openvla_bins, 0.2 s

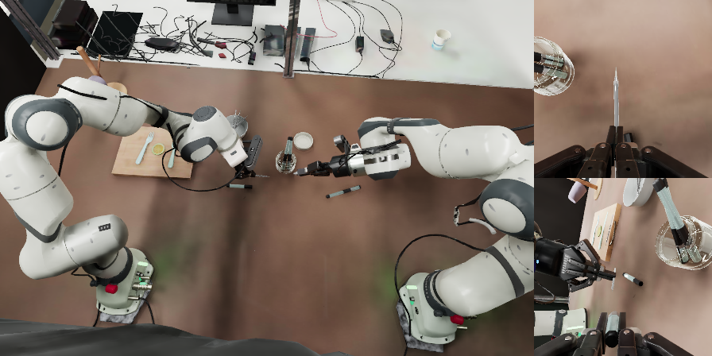R 127 -21 1118, -89 14 42, 45 20 87, 14. L -57 -15 1186, 37 49 79, -28 87 -41, 3. Camera 1168, 1 -43 -90

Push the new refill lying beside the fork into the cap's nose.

128 128 128 128 128 128 1 148 132 124 128 126 114 0
